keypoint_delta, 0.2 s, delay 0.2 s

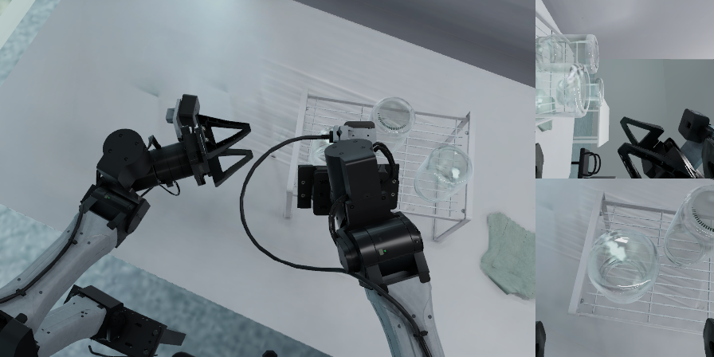R 115 744 270, 0 75 66, 100 -1 1, 97. L -40 755 322, 96 1 29, 0 -100 2, 98. Camera 1069, 0 94 33, 100 0 0

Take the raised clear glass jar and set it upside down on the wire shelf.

done
